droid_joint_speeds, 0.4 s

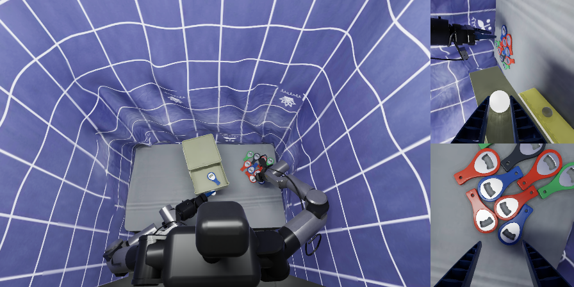R joints -60 -73 77 -88 102 -48 109, 417 -329 76, 20 6 -98, 30 -95 1, 59. L joints -1 45 -44 -129 -157 -22 6, 301 -8 176, 52 -76 -38, -10 39 -92, 27. Camera 15 3 1351, 46 -3 -89, -2 -100 2

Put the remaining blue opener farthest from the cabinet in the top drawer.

[0.06, 0.06, 0.01, 0.15, -0.03, 0.07, -0.08, 0.42, 0.00, 0.00, 0.00, 0.00, 0.00, 0.00, 0.00, 1.00]
